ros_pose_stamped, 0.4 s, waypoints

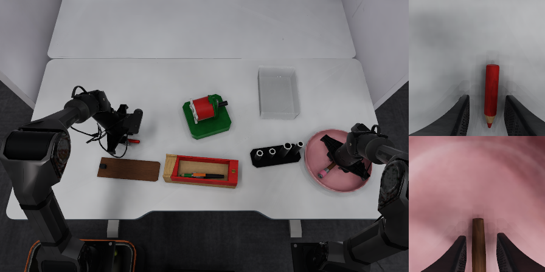R 288 -421 26, 12 -16 -98, -79 -62 1, 26. L 371 251 18, -3 -17 -98, -99 13 0, 30. Camera -4 -4 876, 41 0 -91, 0 -100 0
right_pose: {position: {x: 0.2879, y: -0.4208, z: 0.0264}, orientation: {x: 0.895, y: -0.434, z: 0.088, w: 0.045}}
right_gripper: {position: 0.0264}
left_pose: {position: {x: 0.3708, y: 0.2510, z: 0.0182}, orientation: {x: 0.658, y: -0.748, z: 0.056, w: 0.068}}
left_gripper: {position: 0.0304}

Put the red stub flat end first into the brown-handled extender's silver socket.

right_pose: {position: {x: 0.2893, y: -0.4209, z: 0.0171}, orientation: {x: 0.894, y: -0.437, z: 0.089, w: 0.042}}
right_gripper: {position: 0.0233}
left_pose: {position: {x: 0.3691, y: 0.2480, z: 0.0099}, orientation: {x: 0.647, y: -0.757, z: 0.057, w: 0.066}}
left_gripper: {position: 0.0261}
